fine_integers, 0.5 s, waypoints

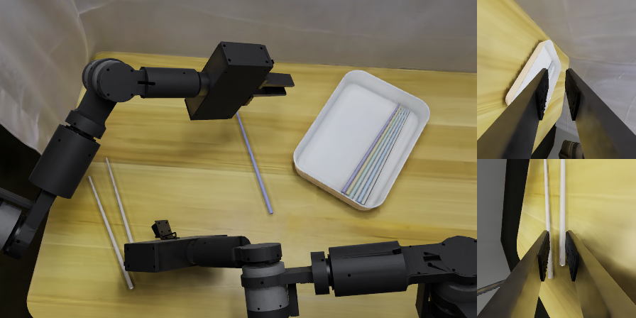R 273 212 24, 11 74 -67, 32 -66 -68, 18. L 559 -34 172, 35 -82 -45, 12 -44 89, 18. Camera 91 14 857, 42 3 -91, 7 -100 0
27333,21238,2365,-22967,-3178,-2875,1773,55905,-3379,17177,20197,3500,2820,1832

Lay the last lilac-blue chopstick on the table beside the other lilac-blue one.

27382,20599,4603,-22950,-3108,-2835,1790,55901,-3386,17174,20209,3508,2831,1767
